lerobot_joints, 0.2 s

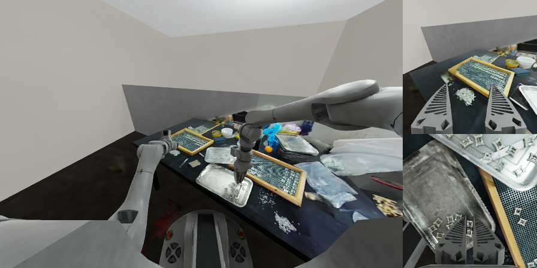R joints 15 -35 -125 -77 133 -60 -24, 258 -205 17, 0 0 -100, 40 -92 0, 17. L joints 68 0 0 -102 0 54 0, 511 231 139, 90 0 -44, 0 -100 0, 119. Base. Camera -242 23 595, 89 0 -45, 0 -100 0
{"right_j1.pos": 14.7, "right_j2.pos": -34.5, "right_j3.pos": -124.9, "right_j4.pos": -77.2, "right_j5.pos": 132.7, "right_j6.pos": -60.0, "right_j7.pos": -24.3, "right_grip.pos": 14, "left_j1.pos": 68.3, "left_j2.pos": 0.1, "left_j3.pos": -0.3, "left_j4.pos": -102.1, "left_j5.pos": 0.0, "left_j6.pos": 54.2, "left_j7.pos": -0.3, "left_grip.pos": 99, "forward.pos": 0.0, "left.pos": 0.0, "turn_left.pos": 0.0}

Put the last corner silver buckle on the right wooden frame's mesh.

{"right_j1.pos": 16.2, "right_j2.pos": -35.5, "right_j3.pos": -124.9, "right_j4.pos": -78.2, "right_j5.pos": 132.2, "right_j6.pos": -61.6, "right_j7.pos": -23.8, "right_grip.pos": 10, "left_j1.pos": 68.3, "left_j2.pos": 0.1, "left_j3.pos": -0.3, "left_j4.pos": -102.1, "left_j5.pos": 0.0, "left_j6.pos": 54.2, "left_j7.pos": -0.3, "left_grip.pos": 99, "forward.pos": -0.2, "left.pos": 0.0, "turn_left.pos": 0.0}
